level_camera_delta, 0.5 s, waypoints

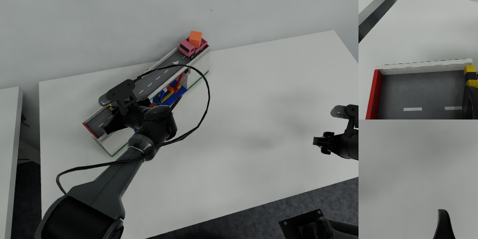R 405 615 220, 7 91 40, 99 0 -17, 44. L -181 606 313, -65 60 47, 68 19 71, 7. Camera 740, 0 90 43, 100 0 0

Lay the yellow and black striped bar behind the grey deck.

R500500500500500500501 L506504504504500494493
